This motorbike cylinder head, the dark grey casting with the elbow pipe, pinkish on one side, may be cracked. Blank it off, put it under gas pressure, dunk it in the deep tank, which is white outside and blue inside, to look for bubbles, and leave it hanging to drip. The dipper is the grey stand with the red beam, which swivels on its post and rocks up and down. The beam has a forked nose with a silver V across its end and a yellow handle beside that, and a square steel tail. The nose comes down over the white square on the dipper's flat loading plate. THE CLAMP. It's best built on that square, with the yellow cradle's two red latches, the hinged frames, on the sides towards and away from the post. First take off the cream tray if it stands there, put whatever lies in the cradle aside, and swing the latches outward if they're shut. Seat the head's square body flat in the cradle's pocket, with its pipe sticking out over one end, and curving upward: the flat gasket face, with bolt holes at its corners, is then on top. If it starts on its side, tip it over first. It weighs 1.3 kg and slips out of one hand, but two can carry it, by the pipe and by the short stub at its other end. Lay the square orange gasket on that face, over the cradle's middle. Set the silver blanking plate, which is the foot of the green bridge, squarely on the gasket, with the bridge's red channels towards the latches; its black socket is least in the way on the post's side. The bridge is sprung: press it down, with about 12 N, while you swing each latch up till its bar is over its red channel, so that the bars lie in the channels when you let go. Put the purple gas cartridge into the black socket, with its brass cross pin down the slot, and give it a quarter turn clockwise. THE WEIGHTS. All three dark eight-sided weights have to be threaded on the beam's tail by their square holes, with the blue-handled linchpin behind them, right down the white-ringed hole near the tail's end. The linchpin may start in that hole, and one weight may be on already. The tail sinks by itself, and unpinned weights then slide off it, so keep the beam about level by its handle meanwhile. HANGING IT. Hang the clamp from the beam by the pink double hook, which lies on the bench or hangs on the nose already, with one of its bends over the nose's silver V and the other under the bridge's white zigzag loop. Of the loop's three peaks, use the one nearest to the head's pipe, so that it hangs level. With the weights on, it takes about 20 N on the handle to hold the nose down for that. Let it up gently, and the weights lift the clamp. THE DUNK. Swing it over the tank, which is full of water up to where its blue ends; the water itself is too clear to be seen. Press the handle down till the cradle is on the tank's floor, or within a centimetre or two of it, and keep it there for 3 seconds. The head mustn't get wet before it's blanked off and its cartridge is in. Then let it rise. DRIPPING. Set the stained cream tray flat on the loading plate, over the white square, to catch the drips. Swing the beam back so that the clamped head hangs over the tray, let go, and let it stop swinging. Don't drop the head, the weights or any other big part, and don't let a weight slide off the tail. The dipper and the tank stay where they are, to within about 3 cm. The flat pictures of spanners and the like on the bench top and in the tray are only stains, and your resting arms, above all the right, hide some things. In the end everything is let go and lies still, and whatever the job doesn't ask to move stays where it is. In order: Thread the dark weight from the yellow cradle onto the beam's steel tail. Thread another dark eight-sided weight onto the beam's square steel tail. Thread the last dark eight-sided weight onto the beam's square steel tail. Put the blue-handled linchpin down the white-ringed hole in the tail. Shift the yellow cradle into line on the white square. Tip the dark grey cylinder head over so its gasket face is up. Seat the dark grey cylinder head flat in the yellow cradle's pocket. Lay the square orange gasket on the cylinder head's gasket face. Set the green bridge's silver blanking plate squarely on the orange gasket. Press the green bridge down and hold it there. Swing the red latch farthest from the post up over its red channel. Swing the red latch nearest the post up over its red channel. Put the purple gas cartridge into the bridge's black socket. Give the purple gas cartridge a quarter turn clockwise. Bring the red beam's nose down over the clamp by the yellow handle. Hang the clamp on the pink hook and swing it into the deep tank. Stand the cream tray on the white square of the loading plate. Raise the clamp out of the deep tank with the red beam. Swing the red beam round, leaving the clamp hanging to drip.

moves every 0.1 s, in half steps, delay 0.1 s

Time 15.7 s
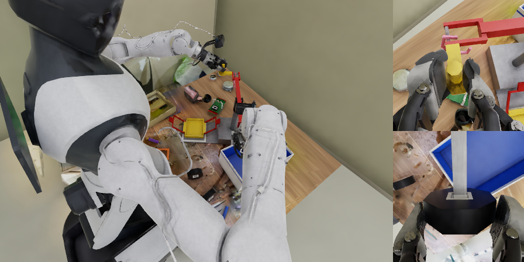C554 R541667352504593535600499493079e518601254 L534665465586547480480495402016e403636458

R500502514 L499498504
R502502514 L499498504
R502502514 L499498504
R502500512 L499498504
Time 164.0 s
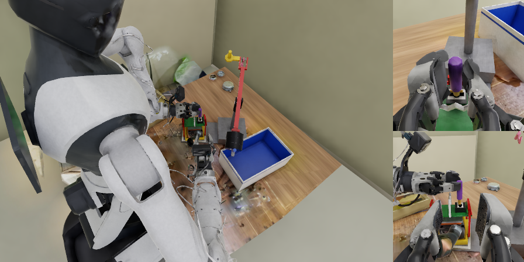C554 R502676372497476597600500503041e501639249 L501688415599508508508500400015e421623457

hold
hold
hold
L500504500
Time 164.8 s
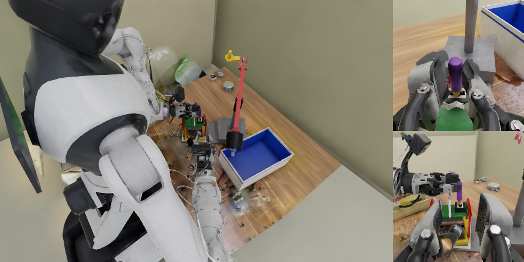C554 R502676372497476597600500503041e501639249 L501689415599507508508501400015e419625457

L498516498e482520501
L496516503
L498512500
L500500500500500500490
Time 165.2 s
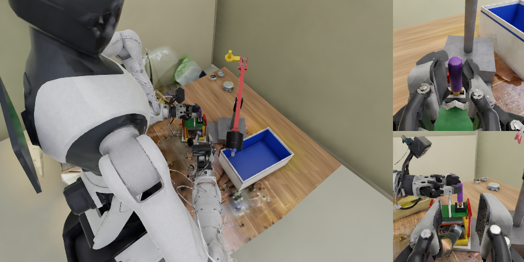C554 R502676372497476597600500503041e501639249 L501690415599507508508501400015e418627457

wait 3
L500508500
L500514500
L498512500
L500500500
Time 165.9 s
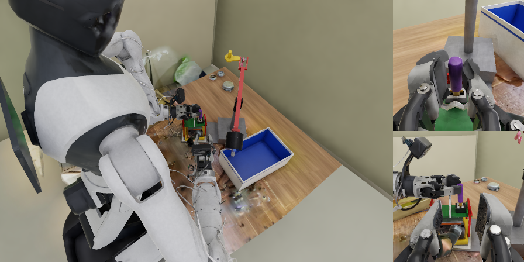C554 R502676372497476597600500503041e501639249 L501691415600506508507501400015e418628457

L500500500
hold
L500504500
L496506501
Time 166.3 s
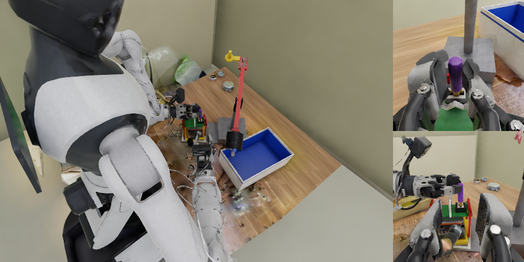C554 R502676372497476597600500503041e501639249 L501690415600506507507501400015e418628457

L494508501
L494508501
L496508501
L500508500
L504508501
L504508501e492510499
L502508502e492510499
L494508501
L492508501
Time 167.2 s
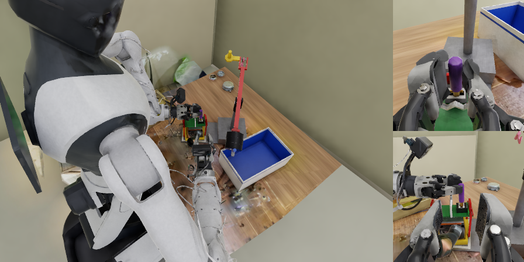C554 R502676372497476597600500503041e501639249 L502690415600506507507501400015e417628457

L492508501
L494508501
L494508501
L494508501
L494508501
L494510501
L496510501
L496508501
L496514501
L494518501
L494518501
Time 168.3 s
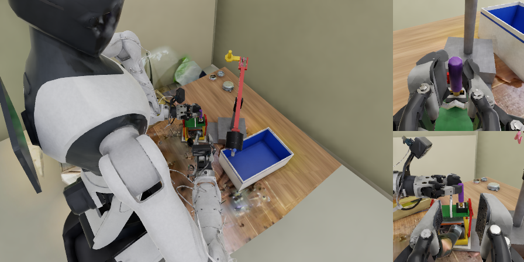C554 R502676372497476597600500503041e501639249 L502690415600505507507501400015e417629457

L496514501
L496512501
L496512501
L494512501
L494512501
L496512501
L496512501
L492512501
L490512499
L490512499
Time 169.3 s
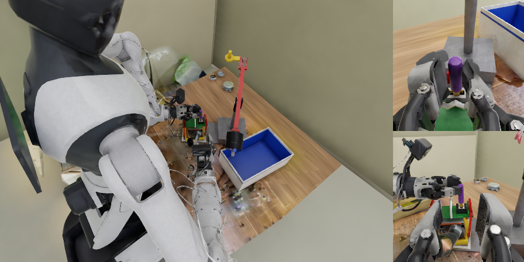C554 R502676372497476597600500503041e501639249 L502691415600505507507501400015e417629457

L488514500
L488514500
L490514499e488510500
L492514499e488510500
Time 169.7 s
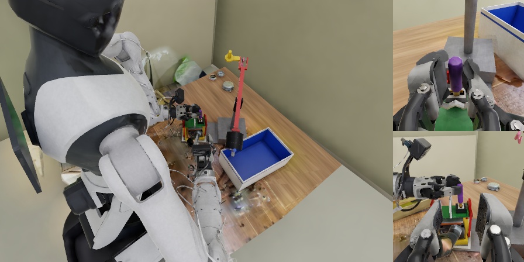C554 R502676372497476597600500503041e501639249 L501691415600504507507501400015e416629457

L492514501
L492514501
L492514501
L494514501
L494514501
L494512499
L494508499
L494508501
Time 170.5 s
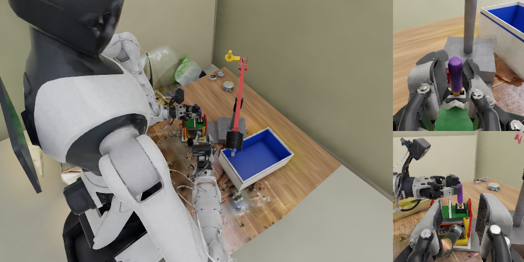C554 R502676372497476597600500503041e501639249 L501691415600505507507501400015e415630457

L494510501
L494512501500500502514
L494512501500500502512
L494512501500500502510
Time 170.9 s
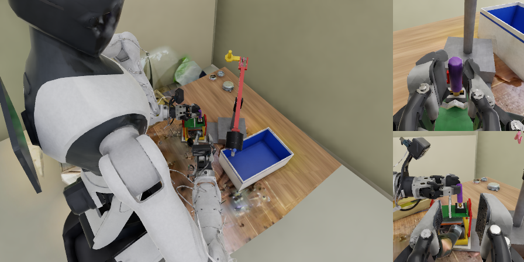C554 R502676372497476597600500503041e501639249 L501690415600504507507501400025e415630457

L494512503
L494512503
L494512503
L494512503
L494512503
L494512503
L494512503
L494512503
L494512503
L494512503
L494512503
L494512503
L494512503
L494512503
L494502503499498508510
L496492503498498512510
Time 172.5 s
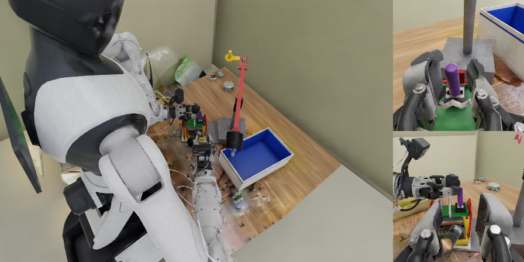C554 R502676372497476597600500503041e501639249 L501690415600505507507501400027e415629457

L496496503495496525507
L500500502495496533500
L502498500493496535500
L500496500493496535500
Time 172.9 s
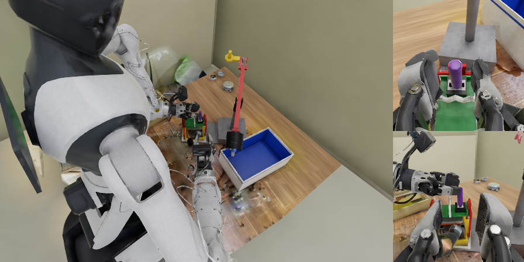C554 R502676372497476597600500503041e501639249 L500691415596527510511499401036e416620460

L502496500493496535500
L504494499493498533500
L506492499493498533500
L508490499493496533500
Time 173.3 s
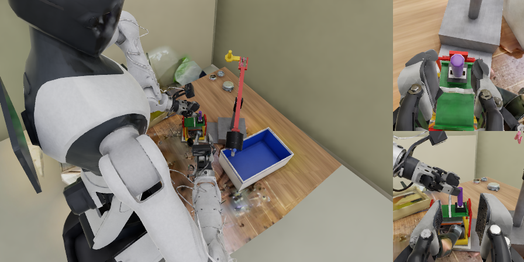C554 R502676372497476597600500503041e501639249 L500693416584553511514497401036e419608461

L510488497493496533500
L510488499494498531500e532428483
L510490499494498531500e535426479
L510492503495498533500
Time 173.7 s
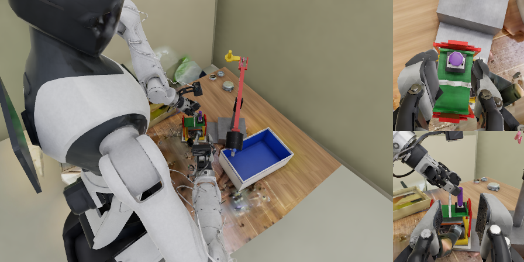C554 R502676372497476597600500503041e501639249 L500693415567574509518495402036e424597459

L511494505495496533500
L513494504494496531500
L512496502494496531500
L512496502495496533500e537458462
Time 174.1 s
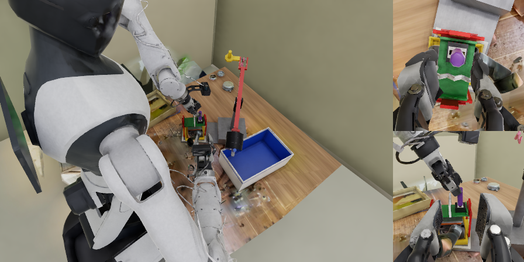C554 R502676372497476597600500503041e501639249 L499694416545589506523496403036e430587454

L512496502495496533500e538462458
L511496507497498533500
L509500507495496533500
L511500507495496533500
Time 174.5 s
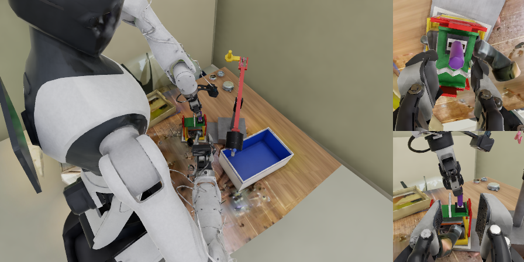C554 R502676372497476597600500503041e501639249 L500695415523597503525497403036e437582447

L511502507495496533500
L511502505495496533500
L509502505497496519500
L507502503
